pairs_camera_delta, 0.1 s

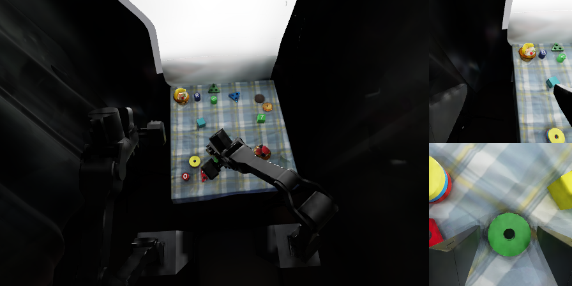R 21 62 900, -26 6 96, 76 -60 24, 56. L -229 -53 654, -4 -46 88, 100 -5 2, 86. Camera 875, -1 -38 -93

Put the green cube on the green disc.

R: position x=+0 y=-1 z=-3 rotation rx=+0.0 ry=+0.1 rz=-0.1 grip=-1 | L: position x=+0 y=+0 z=+0 rotation rx=+0.0 ry=+0.0 rz=+0.1
